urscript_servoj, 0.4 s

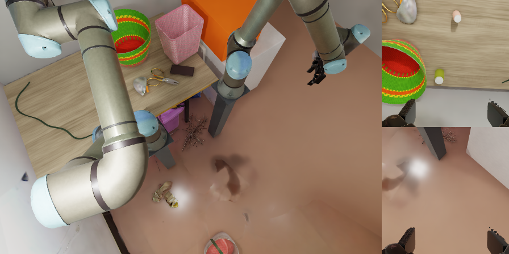R joints -42 -77 122 -128 -96 7, -215 -651 845, 2 16 -99, 67 -74 -10, 88. L joints 73 -126 112 -104 -81 -16, 379 324 1242, 50 1 -87, -3 100 0, 88. Camera -349 259 1777, 28 -19 -94, -57 -82 0
servoj([-0.7417, -1.3475, 2.1309, -2.2282, -1.6749, 0.1140]) # right
rq_move(0) # right
servoj([1.2693, -2.2054, 1.9476, -1.8190, -1.4208, -0.2737]) # left
rq_move(0) # left

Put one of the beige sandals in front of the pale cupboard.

servoj([-0.9943, -1.2008, 2.1619, -2.3142, -1.7470, 0.2491]) # right
